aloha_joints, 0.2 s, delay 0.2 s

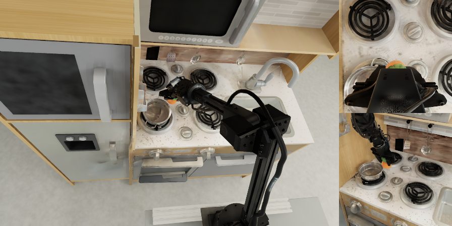R joints 18 29 10 -20 27 38, 401 102 155, 42 -4 -91, -8 -100 0, 33. Camera 3 250 767, 47 -18 -86, -9 -98 16
[0.307, 0.505, 0.182, -0.347, 0.474, 0.670, 0.59]

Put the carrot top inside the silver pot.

[0.460, 0.473, 0.274, -0.465, 0.437, 0.861, 0.00]
